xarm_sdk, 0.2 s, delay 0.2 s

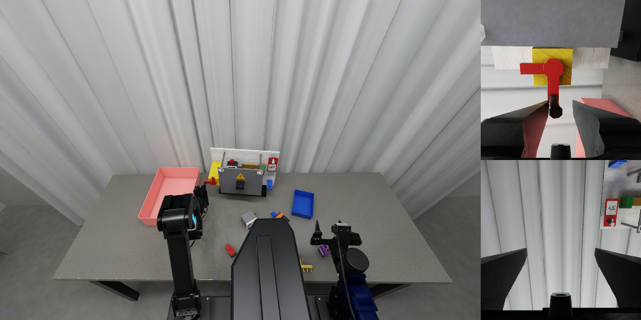R 249 -256 274, 99 -3 -13, 4 100 2, 84. L 481 256 194, 98 -11 -15, -15 -1 -99, 29. Camera -105 74 996, 70 1 -72, -1 -100 -1
right.set_servo_cartesian([249.3, -255.5, 274.4, 173.0, 82.5, 171.0])
right.set_gripper_position(850)
left.set_servo_cartesian([480.7, 256.1, 193.8, -98.4, -1.5, -96.3])
left.set_gripper_position(298)

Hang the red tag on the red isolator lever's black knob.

left.set_servo_cartesian([480.2, 257.5, 195.4, -97.7, -1.3, -95.9])
left.set_gripper_position(304)
